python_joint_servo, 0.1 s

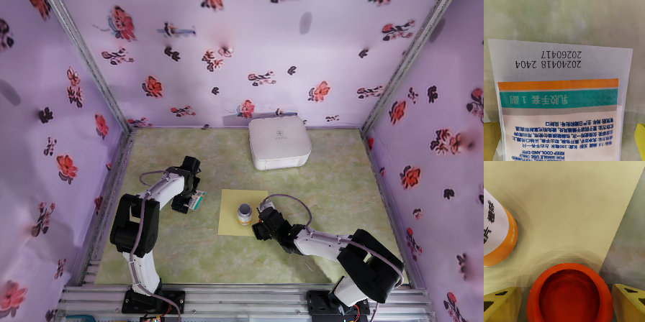R joints 46 91 37 0 13 17, 272 -76 16, 54 25 -80, 43 -90 0, 64. L joints -14 110 73 -42 -10 -88, 381 239 19, 20 13 -97, 95 -27 16, 93. Camera -83 17 985, 55 0 -83, 0 -100 0
right.servo_j([0.804, 1.594, 0.639, -0.001, 0.225, 0.298])
right.gripper.move(0.064)
left.servo_j([-0.238, 1.926, 1.274, -0.736, -0.171, -1.539])
left.gripper.move(0.093)

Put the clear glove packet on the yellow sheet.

right.servo_j([0.826, 1.421, 0.670, -0.212, 0.232, 0.322])
left.servo_j([-0.242, 1.932, 1.259, -0.697, -0.161, -1.538])
